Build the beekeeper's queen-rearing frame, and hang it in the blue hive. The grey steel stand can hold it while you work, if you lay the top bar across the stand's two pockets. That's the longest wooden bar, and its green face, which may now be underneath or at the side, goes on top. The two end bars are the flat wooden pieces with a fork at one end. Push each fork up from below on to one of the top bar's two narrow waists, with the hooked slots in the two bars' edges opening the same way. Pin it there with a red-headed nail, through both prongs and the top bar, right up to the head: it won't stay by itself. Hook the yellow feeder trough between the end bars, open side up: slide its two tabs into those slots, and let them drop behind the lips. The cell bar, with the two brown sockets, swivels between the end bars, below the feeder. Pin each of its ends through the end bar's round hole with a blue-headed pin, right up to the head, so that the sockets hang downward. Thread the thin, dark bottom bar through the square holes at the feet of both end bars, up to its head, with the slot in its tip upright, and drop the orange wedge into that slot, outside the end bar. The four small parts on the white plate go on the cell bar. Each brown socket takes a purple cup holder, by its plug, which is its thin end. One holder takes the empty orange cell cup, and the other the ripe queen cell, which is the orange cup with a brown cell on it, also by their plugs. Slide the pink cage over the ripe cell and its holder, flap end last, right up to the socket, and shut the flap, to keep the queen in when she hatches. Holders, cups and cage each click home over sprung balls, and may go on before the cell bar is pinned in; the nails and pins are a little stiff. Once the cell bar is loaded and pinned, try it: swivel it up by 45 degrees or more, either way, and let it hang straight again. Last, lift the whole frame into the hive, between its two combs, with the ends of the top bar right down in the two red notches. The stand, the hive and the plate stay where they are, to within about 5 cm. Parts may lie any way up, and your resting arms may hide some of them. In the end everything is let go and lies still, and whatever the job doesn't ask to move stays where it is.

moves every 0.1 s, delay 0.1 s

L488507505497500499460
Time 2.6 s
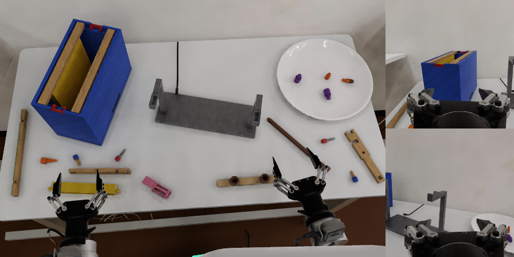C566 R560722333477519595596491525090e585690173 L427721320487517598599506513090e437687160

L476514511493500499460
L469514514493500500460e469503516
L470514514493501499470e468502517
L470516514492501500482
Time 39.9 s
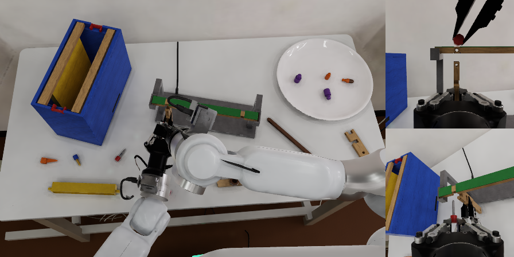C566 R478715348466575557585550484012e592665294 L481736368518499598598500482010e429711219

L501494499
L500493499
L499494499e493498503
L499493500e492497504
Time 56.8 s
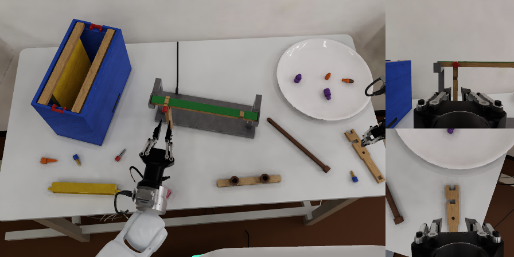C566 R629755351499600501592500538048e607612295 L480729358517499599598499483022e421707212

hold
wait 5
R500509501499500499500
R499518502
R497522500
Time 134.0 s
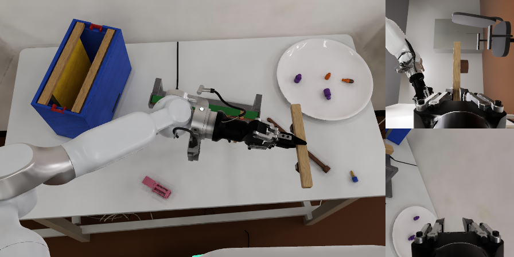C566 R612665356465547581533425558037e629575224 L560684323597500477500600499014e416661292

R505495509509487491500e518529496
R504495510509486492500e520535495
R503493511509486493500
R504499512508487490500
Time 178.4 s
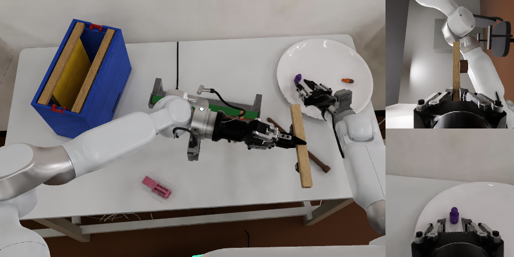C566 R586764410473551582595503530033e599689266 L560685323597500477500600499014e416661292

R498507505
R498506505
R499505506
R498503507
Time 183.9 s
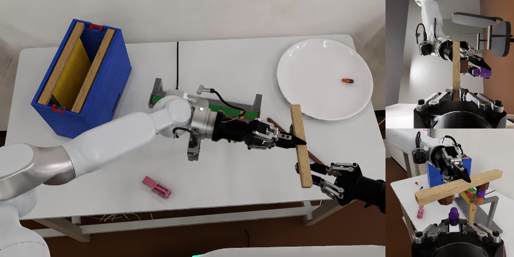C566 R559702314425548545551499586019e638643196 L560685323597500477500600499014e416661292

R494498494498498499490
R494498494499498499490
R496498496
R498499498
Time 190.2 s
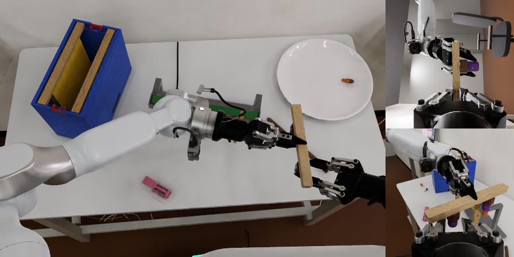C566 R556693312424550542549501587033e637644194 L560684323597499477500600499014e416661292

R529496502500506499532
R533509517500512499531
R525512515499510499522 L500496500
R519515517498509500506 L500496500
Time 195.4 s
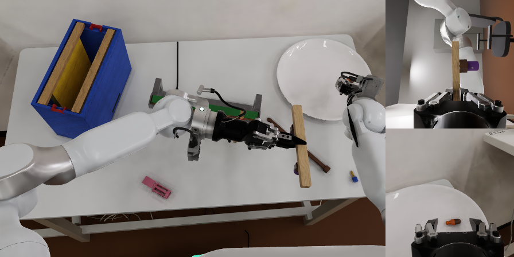C566 R625754406526562575594501467064e606686262 L560685323597500477500600499014e416661292

R504506504498502499500
R503505501
R500505499
R500504498
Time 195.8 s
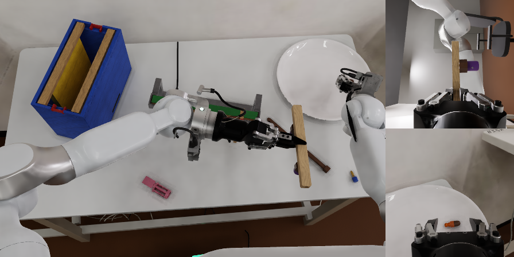C566 R626755408527562573594501465064e605685265 L560685323597500477500600499014e416661292

R500504498
R501504498
R501504497
R500502498
hold
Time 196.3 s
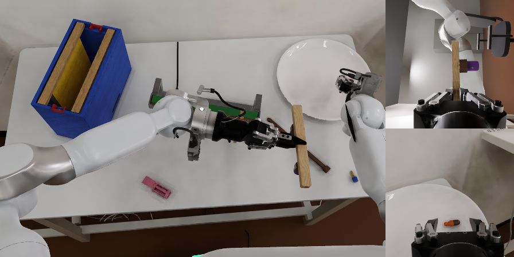C566 R627756408528562573593500464064e605685265 L560685323597500477500600499014e416661292

hold
hold
hold
hold
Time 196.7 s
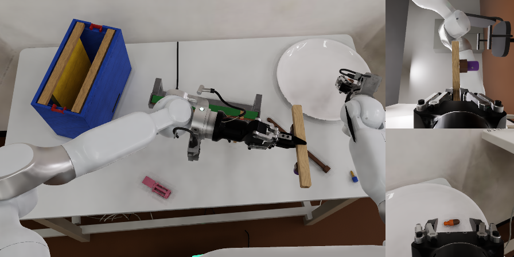C566 R627756407528563573593500464064e604685266 L560685323597500477500600499014e416661292

hold
R500510503
R501518505
R500518504500499500500
R500513505
R502510506
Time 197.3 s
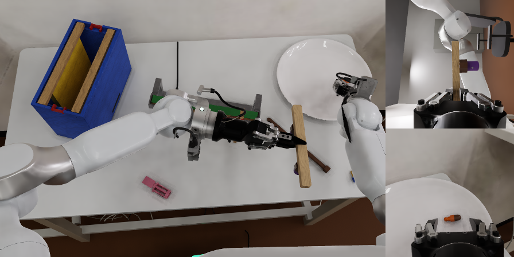C566 R627762409527562573594500465064e602685268 L560685323597500477500600499014e416661292

R502509506
R501506506
R500503504
R500502505
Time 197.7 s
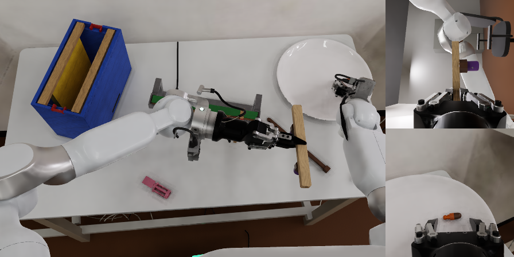C566 R627766410527563573594499465064e599685272 L560685323597500477500600499014e416661292

R502502506
R503503507
R502502507
R500502504
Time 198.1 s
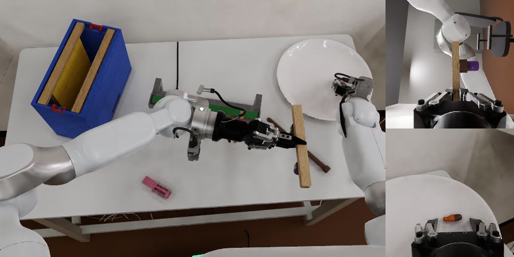C566 R628767412527562573594500465064e597684275 L560685323597500477500600499014e416661292

hold
hold
hold
hold
R500501500500499500460
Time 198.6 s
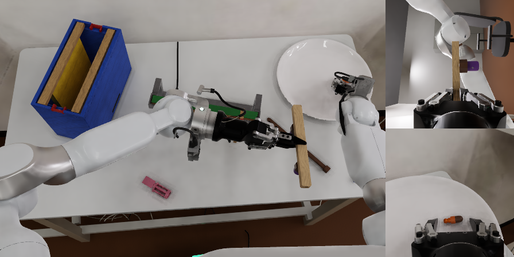C566 R628767413527562573594500465065e596683276 L560685323597500477500600499014e416661292

R500501500500500500460
R501501499500500500460
R500500499500500500464
R500500499500500500464
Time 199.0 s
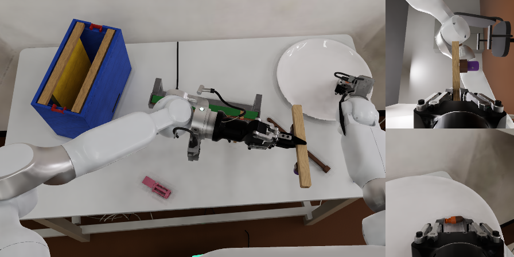C566 R628767413527562574594500466037e596683276 L560685323597500477500600499014e416661292

R501500499500500500464
hold
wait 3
R500486499
R500472498
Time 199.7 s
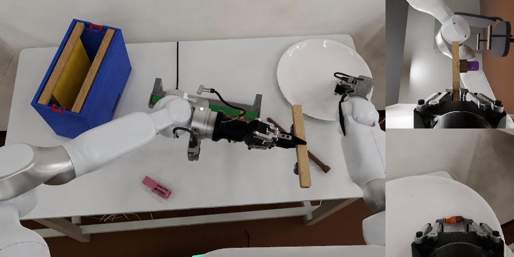C566 R627767412527563573594500466037e597684275 L560685323597500477500600499014e416661292

R493471490503497499490
R487480479505495499490
R486493471503494499490
R486496470503494499490
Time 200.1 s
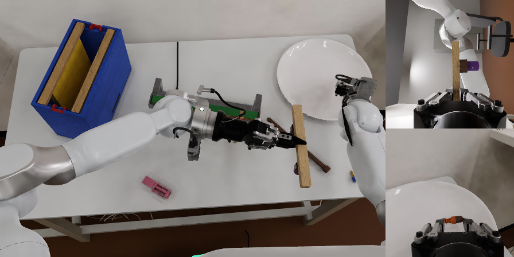C566 R623759407523561576595501470037e605686263 L560685323597500477500600499014e416661292

R484494470505495499490
R483496469504495499490
R482498468504494499490
R483496469504494498490
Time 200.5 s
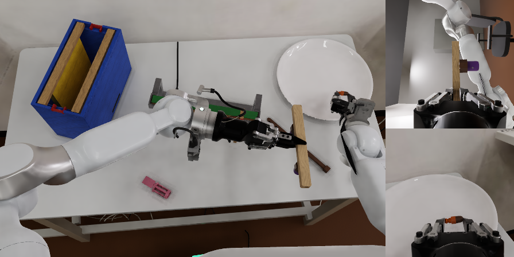C566 R616757395518556581597502478037e613688248 L560685323597500477500600499014e416661292

R482498467503494499490
R481497468503493499490e509498466
R482498468503493499490e509497467
R482499469502494499490
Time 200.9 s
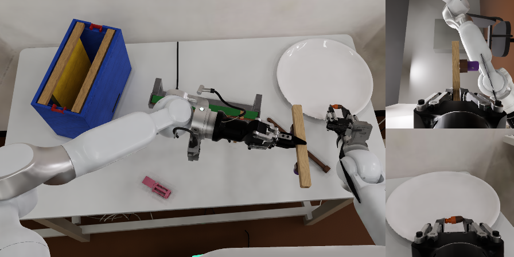C566 R609757382511552585599501487037e618686235 L560685323597500477500600499014e416661292

R481500468500494499490
R481499469500493499490
R482500470500493499490
R482501469499493499490
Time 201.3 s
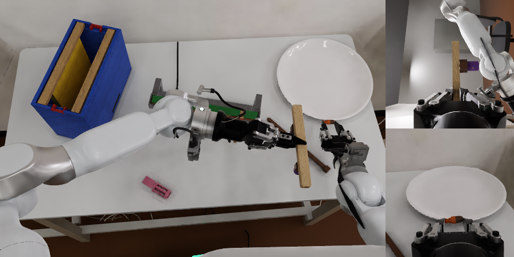C566 R601758367502552585600500497037e623682224 L560685323597500477500600499014e416661292

R481501469498493500490
R481501470497493500490
R482500470498493499490
R481500470498492499490
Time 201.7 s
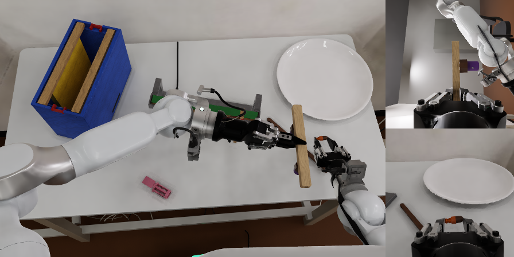C566 R594759356496555584600500505037e627676219 L560685323597500477500600499014e416661292

R481502469497492499490
R481502469498493499490e506487485
R479501469498493500490e505487485
R479502469497493500490
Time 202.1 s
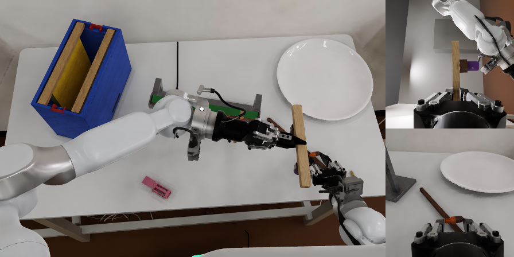C566 R587760343488558580599500515037e631670214 L560685323597500477500600499014e416661292

R481501470498493499490
R482501473498493500490
R484503475498494500490
R488501482499495500490
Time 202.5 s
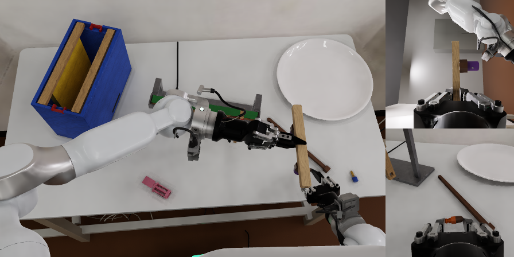C566 R580761330480562576597500525037e634664210 L560685323597500477500600499014e416661292

R492506489
R496508496
R498509499
R497507501
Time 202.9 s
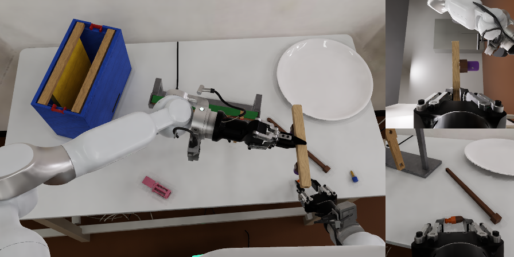C566 R578765326478563575596500528037e634664209 L560685323597500477500600499014e416661292

R497505502
R497503502
R498503503
R498504503
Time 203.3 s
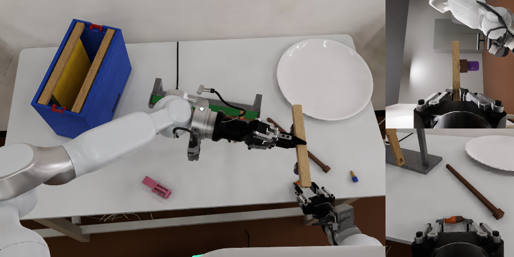C566 R578768326478563575596500528037e633666209 L560685323597500477500600499014e416661292

R498504504
R498501503
hold
hold
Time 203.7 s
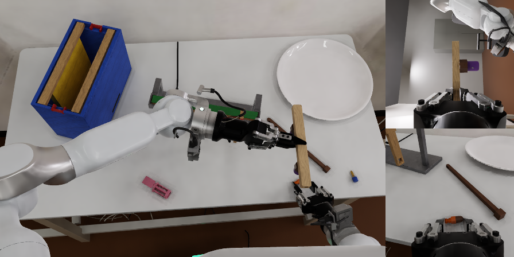C566 R577769327478562575596500528037e632667209 L560685323597500477500600499014e416661292

hold
R499501500500499500520
R499501500500499500520
R500501500500500500518
R501500501500500499506
hold
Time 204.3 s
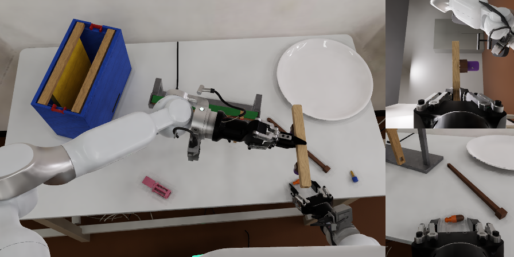C566 R577769326478562575596500528056e632667209 L560685323597500477500600499014e416661292

hold
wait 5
R501487494
R503474487
R504470487499496498476
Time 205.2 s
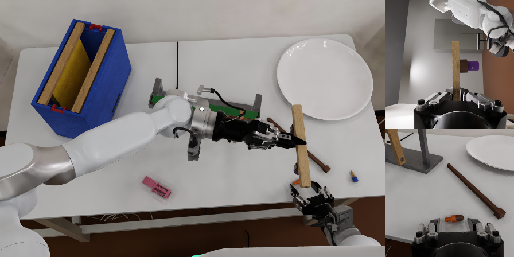C566 R577766325478562575596500528056e633664209 L560685323597500477500600499014e416661292

R504474488498492496476
R503484496497487494483
R501493500496484492500
R503494506497484491500
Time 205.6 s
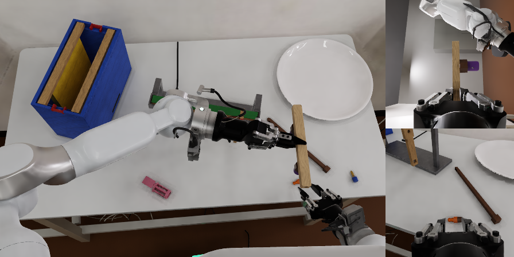C566 R578759320472567569591496541033e640651213 L560685323597500477500600499014e416661292

R502495507497483492500
R503495507497483492500
R504495508497484492500
R502494508497484492500
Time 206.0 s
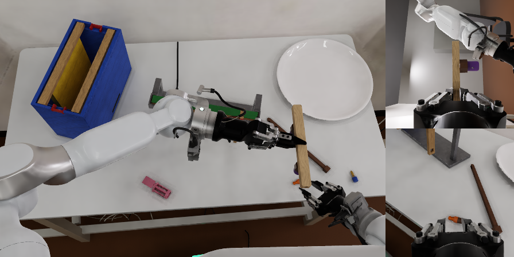C566 R578759321465575557577489562032e642646219 L560685323597500477500600499014e416661292

R502494509497484492500
R501494509497485492500
R501494510497485492500
R499493509497484493500
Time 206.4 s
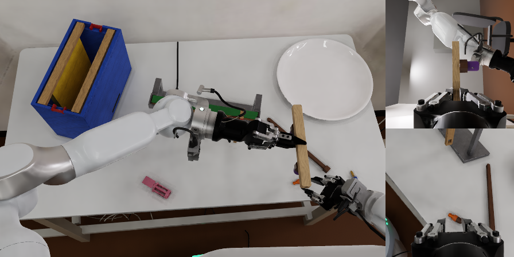C566 R579758321463583542559485580032e642646223 L560685323597500477500600499014e416661292

R499493510497484493500
R499494510497484493500
R498494511498485493500
R498494510498485493500
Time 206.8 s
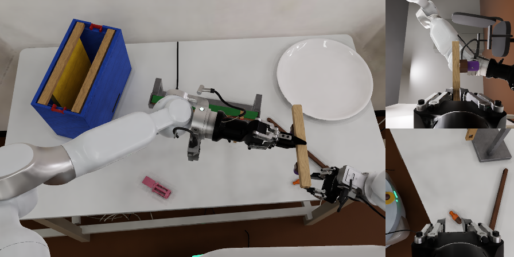C566 R579758322465589528536485592032e641650228 L560685323597500477500600499014e416661292

R497494508497484494500
R497494509497484494500
R497495510497484493500
R496495510497484493500
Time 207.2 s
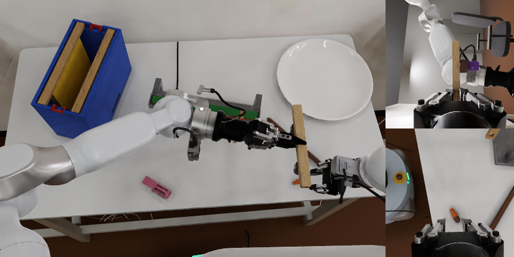C566 R580757323470594515512488599032e638655235 L560685323597500477500600499014e416661292

R495495509497484494500
R496495509496484493500
R496495508496483493500
R494495509497483494500
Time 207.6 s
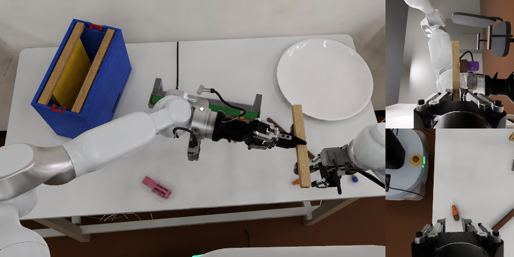C566 R580756324480598502487495599032e635659244 L560685323597500477500600499014e416661292

R496496508497484493500
R496497506498491496500
R495497505
R498499501
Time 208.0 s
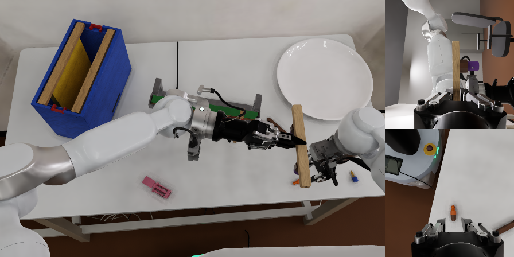C566 R579755326488599496471500596032e631662252 L560685323597500477500600499014e416661292

R499499500
hold
R499508500500498500500
R498518500
R498522499500499500500
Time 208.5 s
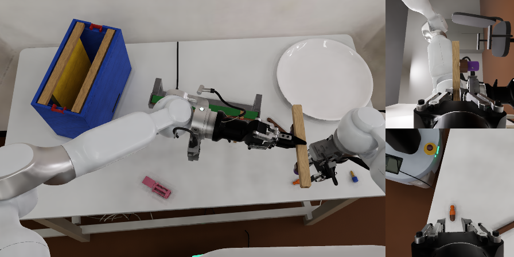C566 R579757327488599496469500595032e631662252 L560685323597500477500600499014e416661292

R498519497
R498515498500499500500e500498504
R498512498e500496505
R501508500
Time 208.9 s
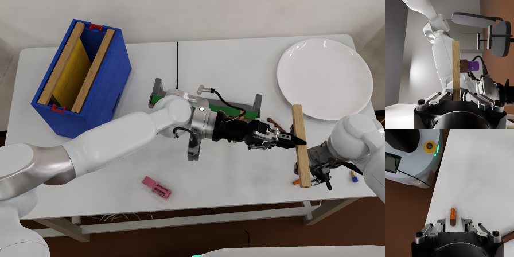C566 R578764326488599496468500595032e630664253 L560685323597500477500600499014e416661292

R502507501
R500505500
R498506499
R499507499
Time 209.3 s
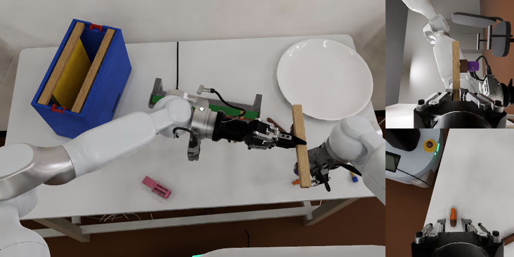C566 R578766326488599496468500595032e629664254 L560685323597500477500600499014e416661292

R499509499
R499506499e500497504
R499503499e501495504
R502499501
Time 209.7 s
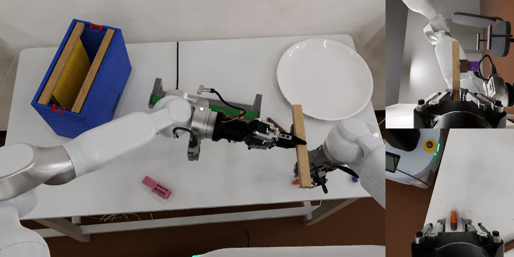C566 R577769326488599496467500595032e629664255 L560685323597500477500600499014e416661292

R502499501
hold
R501500501500500500468
R501500500500500500468
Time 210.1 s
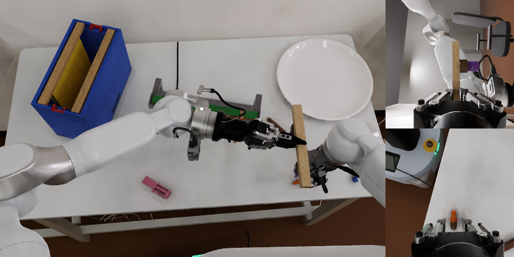C566 R578769326488599496467500595027e629664255 L560685323597500477500600499014e416661292

R501500500500500500479
R500500500500500500488
R500500500500500500488
R500500500500499500488
hold
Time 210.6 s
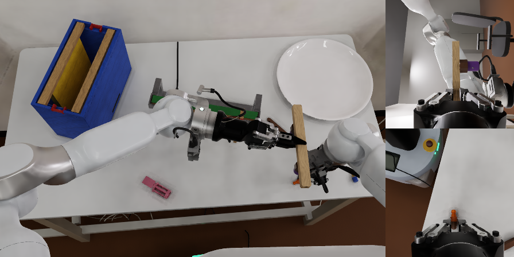C566 R578769326488599496467500595013e629663255 L560685323597500477500600499014e416661292

hold
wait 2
R500485500500500501490
R500470500
R498468503500503508490
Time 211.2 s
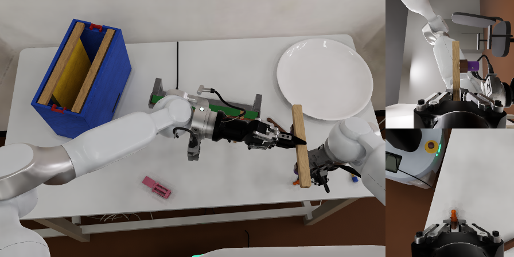C566 R578766325487599495467500594013e630662254 L560685323597500477500600499014e416661292

R496475503500505515490
R501484501500506516490
R502488499500506516490
R501490498499507517490
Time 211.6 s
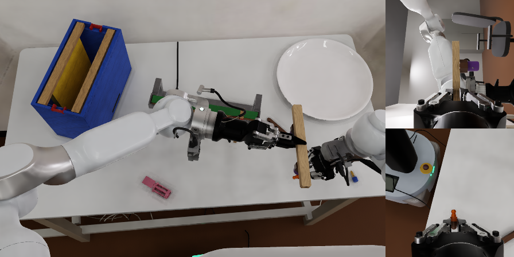C566 R574755326466594496472494596013e634658250 L560685323597500477500600499014e416661292

R501490498499507517490
R501490499499506516490
R500490499499506517490
R499490499499506517490
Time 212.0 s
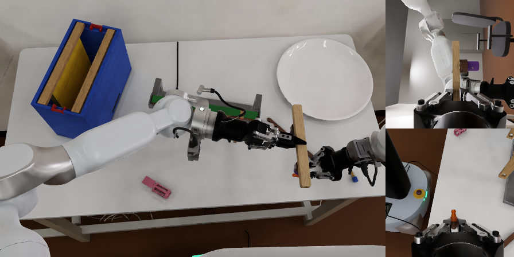C566 R572750326442582498482490598013e636657245 L560685323597500477500600499014e416661292

R500491499499507517490
R498490499499506517490
R499491498498506517490
R496490498499506517490
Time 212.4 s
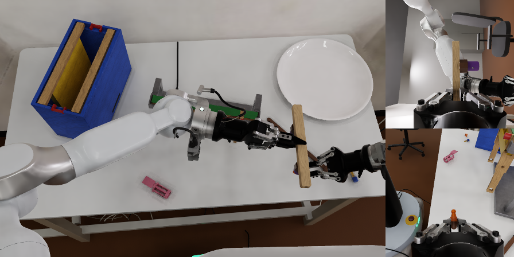C566 R571745326423564503493488599013e636658243 L560685323597500477500600499014e416661292

R495490497499506517490
R495488495500507517490
R495487495501508516490
R494486492501509515490
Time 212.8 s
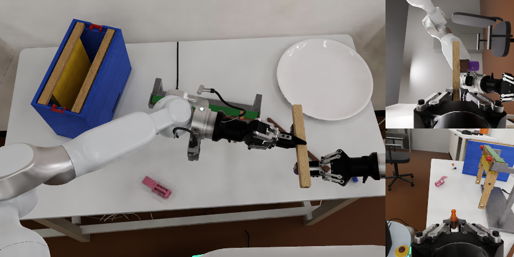C566 R568738325410543510506488599013e635661240 L560685323597500477500600499014e416661292

R494484491502510515490
R494482488502511515490
R494482487502512514490
R493481485503511513490
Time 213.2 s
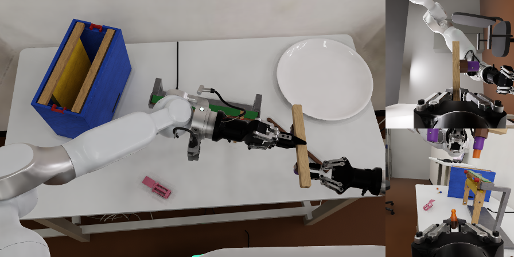C566 R565729323406518529527487595013e637660231 L560685323597500477500600499014e416661292

R492480484503511513490e500500469
R492480485503512513490e496508463
R491480485503512514490
R490481484503512514490
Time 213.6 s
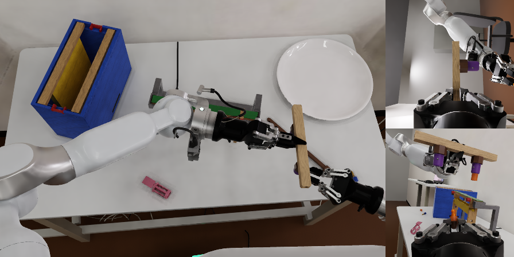C566 R563720320410501543542487590013e636660220 L560685323597500477500600499014e416661292

R491478487504513515490e473531447
R491478486503513516490
R491478487503513516490
R492477488504513515490e456531451
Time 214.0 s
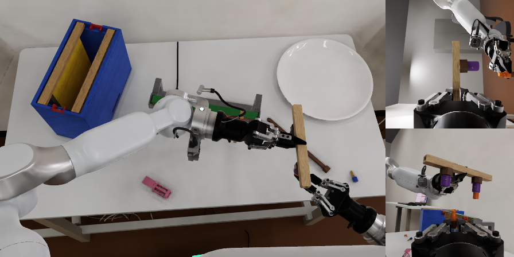C566 R559711315420481557559493581013e628670202 L560685323597500477500600499014e416661292

R492476489505514515490e449531452
R496486493503509510490
R499496497500503504490
hold
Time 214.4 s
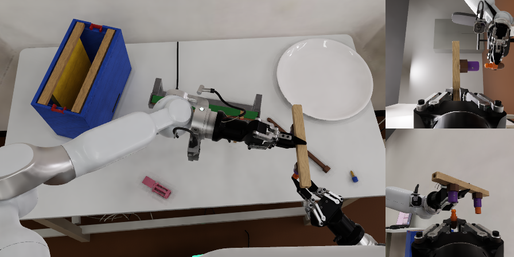C566 R557704312432467566570500572013e615679187 L560685323597500477500600499014e416661292

hold
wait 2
R498496500501500501490
R496494501502500502490
R497493500e480514492
